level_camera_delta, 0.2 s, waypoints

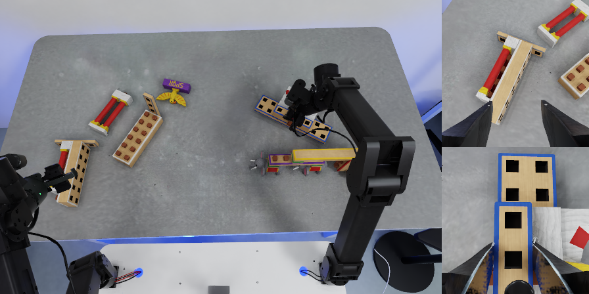R 213 783 468, -43 87 25, 50 0 87, 31. L -399 609 197, -26 76 60, 92 0 40, 44. Camera 847, 0 91 41, 100 0 0

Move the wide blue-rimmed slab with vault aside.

R501511501500500500469 L500500500500500500501
